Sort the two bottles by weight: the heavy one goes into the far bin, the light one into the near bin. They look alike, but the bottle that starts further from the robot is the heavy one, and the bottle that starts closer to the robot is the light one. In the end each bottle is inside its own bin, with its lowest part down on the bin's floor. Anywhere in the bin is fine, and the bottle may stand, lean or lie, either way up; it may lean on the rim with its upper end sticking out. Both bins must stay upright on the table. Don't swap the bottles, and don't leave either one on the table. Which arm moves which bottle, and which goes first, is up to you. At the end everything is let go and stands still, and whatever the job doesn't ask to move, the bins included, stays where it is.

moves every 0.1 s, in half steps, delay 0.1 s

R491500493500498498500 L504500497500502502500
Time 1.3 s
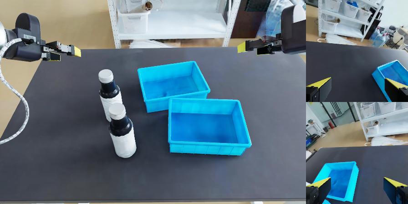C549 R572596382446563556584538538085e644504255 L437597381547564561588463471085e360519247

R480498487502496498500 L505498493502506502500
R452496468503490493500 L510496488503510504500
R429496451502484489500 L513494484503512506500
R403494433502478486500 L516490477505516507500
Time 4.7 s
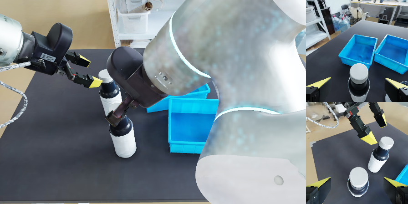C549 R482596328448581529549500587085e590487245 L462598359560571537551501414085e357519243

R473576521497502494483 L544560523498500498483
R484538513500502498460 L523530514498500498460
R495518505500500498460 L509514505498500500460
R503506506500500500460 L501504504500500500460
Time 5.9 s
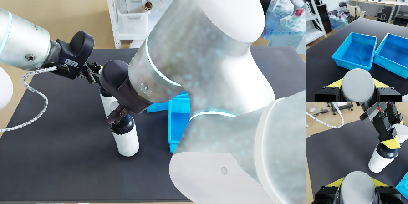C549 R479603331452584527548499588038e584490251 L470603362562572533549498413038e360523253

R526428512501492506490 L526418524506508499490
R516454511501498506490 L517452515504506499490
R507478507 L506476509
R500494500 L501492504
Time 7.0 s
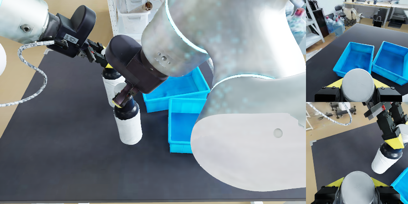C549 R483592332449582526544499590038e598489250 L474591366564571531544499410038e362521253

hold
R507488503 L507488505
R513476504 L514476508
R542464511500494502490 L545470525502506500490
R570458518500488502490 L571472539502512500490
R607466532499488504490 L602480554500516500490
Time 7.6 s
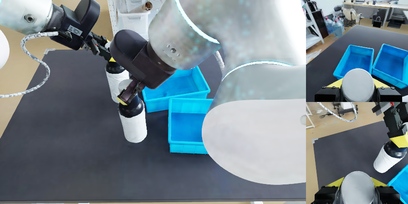C549 R488588332449583524540498592038e605489249 L479586368564571530542500409038e365521256

R626474537497488505490 L618484563502518500490
R638486537495488505490 L626494570502518500490
R636486538497488507490 L625504568500520500490
R635496540499490506490 L615530566500518500490
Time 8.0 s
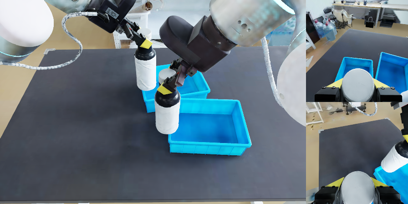C549 R511586337447583516527499596038e629494249 L500584379567571521530500405038e378527272

R633510540499490504490 L604550563500516498490
R611546534497490505490 L574584542498514500490
R588574530497490505490 L549602528498510500490
R555590515 L522588512
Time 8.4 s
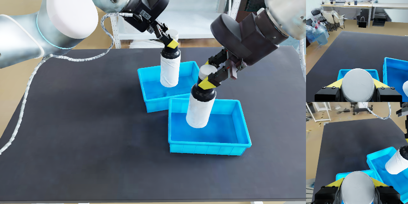C549 R533591343444582510516499599038e644501248 L518593388569571514519501402038e392538286

R530590507 L505570507
R510568496 L497542505
R505550493 L496526503
R502524498500500498521 L498514502500498500521
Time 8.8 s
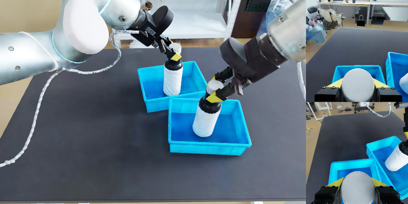C549 R538604345443582509516500599038e645504252 L520604390569571513518500402038e394544290

R502512500500500500521 L498510500500498500521
R502508498498500500518 L498510498498500500518
R500504500 L499512496
L498510498
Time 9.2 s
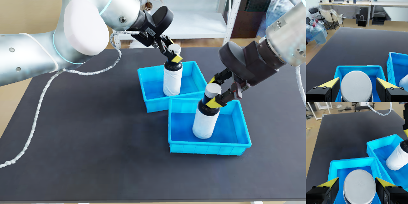C549 R539606345443582509516500599058e645504252 L520604390569571514519501402058e394545290

L498510498
L497510496
R512486498500500500527 L485494494500500500527
R524468496500500500527 L470478493500500500527
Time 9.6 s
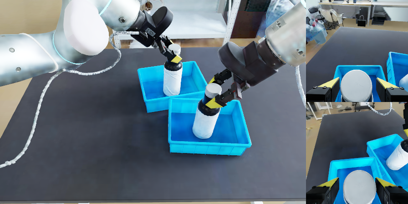C549 R539606345443582508516501599063e645504252 L519605390569571513518500402063e394544289

R540436497502502502515 L448448491500500500516
R550414498 L430426494
R545416500 L436430495
R537428504 L449446497
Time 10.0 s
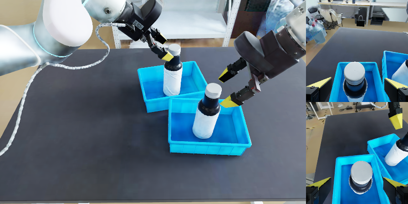C549 R546597343444583507516502599084e651504245 L510596388569571512518500402084e388540285

R518460501 L475474494
R507478503 L491490497
R500492500 L500496498
R498496500
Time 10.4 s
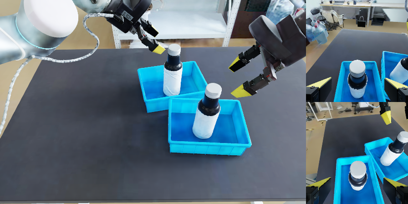C549 R550590343443582509516501599084e655504240 L506592388569571513519500402084e385537282

R498496500
R498496500
hold
hold
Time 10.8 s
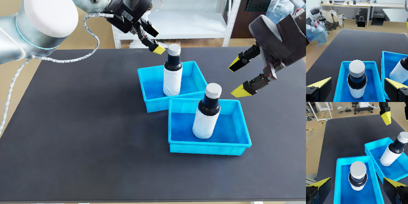C549 R550590343443582509516500599084e655504240 L506592387569571513518500402084e385536282

hold
hold
hold
hold
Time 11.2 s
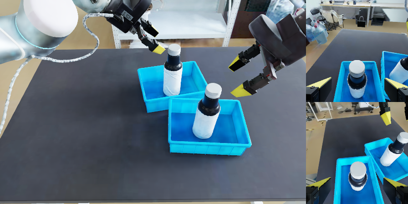C549 R550590343443582509516500599084e655504240 L506591387569571513518500402084e384536282

hold
hold
hold
hold
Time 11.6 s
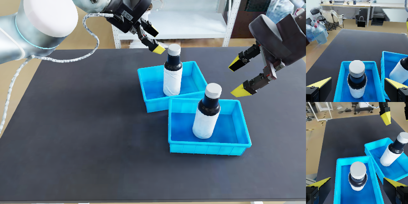C549 R550590343443582509516500599084e655504239 L506591387569571513518500402084e384536282

done
